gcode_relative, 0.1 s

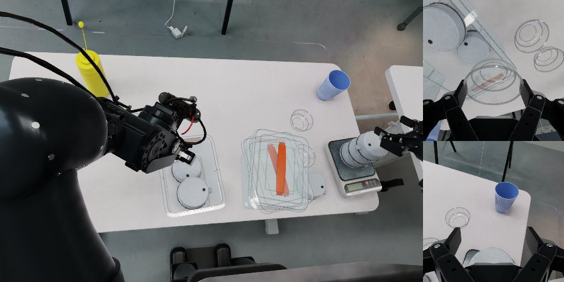R 416 -432 230, 78 20 -59, 32 -94 11, 87. L 368 175 172, 21 -14 -97, 53 85 -1, 80. Camera 138 200 851, 34 -18 -92, -7 -98 17

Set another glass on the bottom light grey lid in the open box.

T1 G91 G1 X-5.7 Y-2.6 Z-9.4 A0.4 B2.2 C-0.1 S87.4
T2 G91 G1 X-2.9 Y-9.3 Z0.0 A0.0 B0.1 C-0.3 S69.8
